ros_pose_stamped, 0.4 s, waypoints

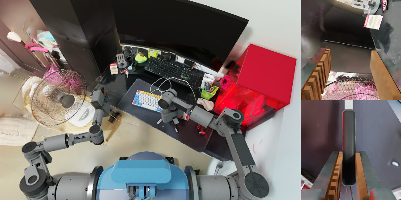R 385 -179 76, -20 -13 -97, -40 92 -4, 9. L 530 255 229, 95 4 -32, -30 -30 -91, 29. Camera 11 -19 1143, 45 -1 -89, 0 -100 1
right_pose: {position: {x: 0.3846, y: -0.1792, z: 0.0756}, orientation: {x: 0.200, y: -0.972, z: 0.045, w: 0.113}}
right_gripper: {position: 0.0087}
left_pose: {position: {x: 0.5303, y: 0.2545, z: 0.2290}, orientation: {x: -0.661, y: 0.473, z: -0.460, w: 0.357}}
left_gripper: {position: 0.0290}

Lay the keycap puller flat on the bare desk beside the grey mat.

right_pose: {position: {x: 0.3945, y: -0.1429, z: 0.0886}, orientation: {x: -0.064, y: -0.991, z: -0.040, w: 0.108}}
right_gripper: {position: 0.0000}
left_pose: {position: {x: 0.5015, y: 0.1550, z: 0.1915}, orientation: {x: -0.504, y: 0.563, z: -0.549, w: 0.357}}
left_gripper: {position: 0.0276}
